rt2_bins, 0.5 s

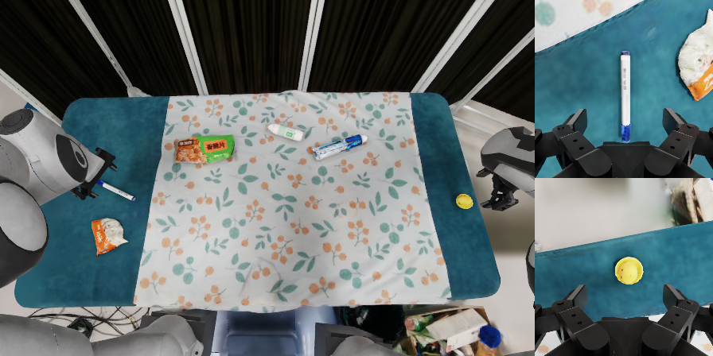R 488 -584 100, 0 0 -100, -100 4 0, 85. L 410 521 76, -1 0 -100, -94 34 0, 85. Camera 154 2 881, 37 4 -93, 10 -99 0

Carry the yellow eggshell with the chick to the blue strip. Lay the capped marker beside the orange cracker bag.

1 128 128 128 128 128 128 0 128 128 128 128 128 128 1
